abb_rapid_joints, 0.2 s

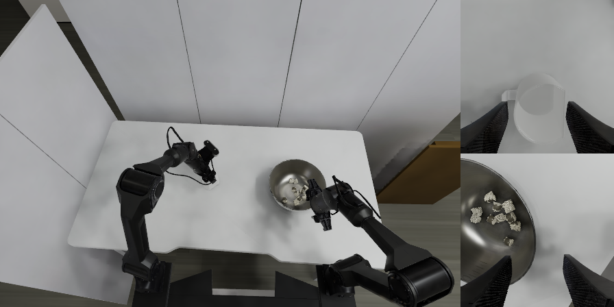R joints 22 67 -36 -2 50 98, 201 -234 151, 22 6 -97, -95 -22 -23, 52. L joints -18 113 -69 -18 39 45, 371 142 74, 13 -23 -96, -76 -65 6, 62. Camera -143 16 1044, 53 3 -85, 2 -100 -3
T_ROB_R: MoveAbsJ [22.1,66.7,-35.7,-2.5,50.0,98.1], vmax, fine, tool0;
T_ROB_R: g_MoveTo 52.5;
T_ROB_L: MoveAbsJ [-18.4,113.2,-68.9,-18.2,38.9,44.9], vmax, fine, tool0;
T_ROB_L: g_MoveTo 61.9;

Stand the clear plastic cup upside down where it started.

T_ROB_R: MoveAbsJ [21.0,72.8,-32.0,-3.2,39.6,97.2], vmax, fine, tool0;
T_ROB_R: g_MoveTo 51.9;
T_ROB_L: MoveAbsJ [-17.9,111.8,-68.9,-17.9,40.3,44.5], vmax, fine, tool0;
T_ROB_L: g_MoveTo 86.0;
